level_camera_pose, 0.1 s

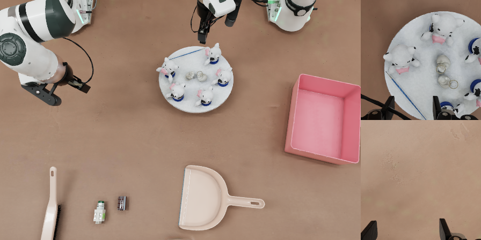R -387 828 440, 0 97 26, -84 -14 52, 77. L 68 790 603, -3 100 -4, -30 -5 -95, 51. Camera 1047, -2 94 34, 100 2 0
R403707360500597526416486552077 L517698401497600496470495405051

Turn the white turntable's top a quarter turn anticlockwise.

R403707360500597526416486552078 L534693401497600495471494404089
